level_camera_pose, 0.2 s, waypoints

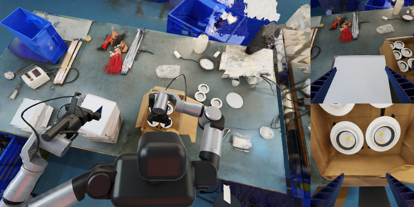R 43 1049 288, -1 99 -11, 98 -1 -21, 85. L -310 759 314, 21 57 80, 96 5 -29, 103. Camera 1213, 2 92 39, 100 -2 0
R511762322499599489598499479085 L422690329521557580596505471103

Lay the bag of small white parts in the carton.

R516756321500600494597499475103
